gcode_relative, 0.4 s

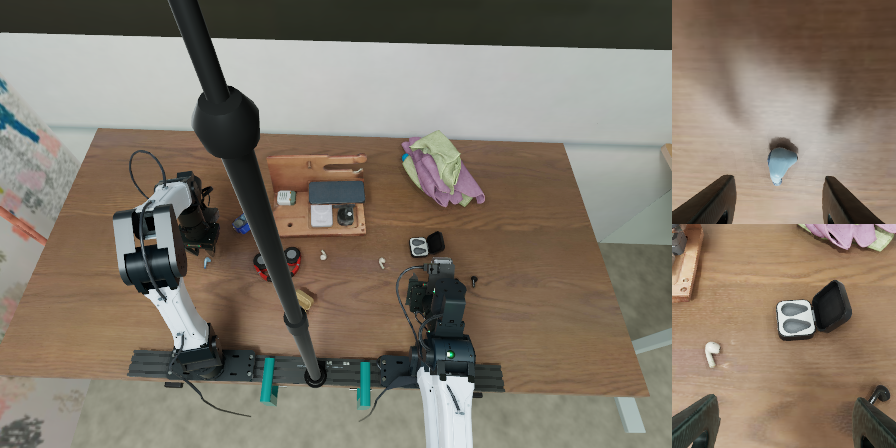R 194 -255 147, 83 -3 -56, -3 -100 2, 63. L 293 325 43, -14 2 -99, -4 -100 -1, 42. Camera -152 -36 1001, 49 0 -87, 3 -100 1

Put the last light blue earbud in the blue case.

T1 G91 G1 X0.0 Y0.0 Z0.0 A0.0 B0.0 C0.0 S62.8
T2 G91 G1 X-1.4 Y0.6 Z-11.5 A0.0 B0.1 C0.1 S42.6
